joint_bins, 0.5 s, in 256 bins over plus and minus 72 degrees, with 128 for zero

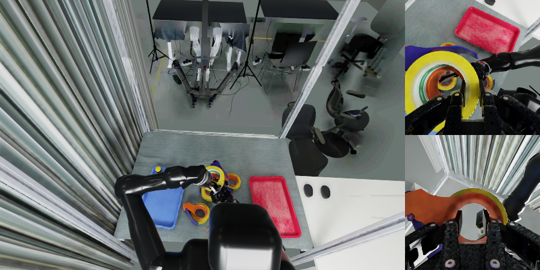R joints -25 -9 46 -81 -115 18 54, 384 29 342, 26 57 78, -89 46 -3, 34. L joints -94 34 -71 -118 11 26 -68, 344 11 402, 21 -49 -84, -86 -51 8, 22. Camera -67 69 1284, 62 3 -78, 6 -100 2

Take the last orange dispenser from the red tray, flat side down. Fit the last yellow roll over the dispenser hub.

128 128 128 128 128 128 128 216 134 131 131 128 130 124 133 0
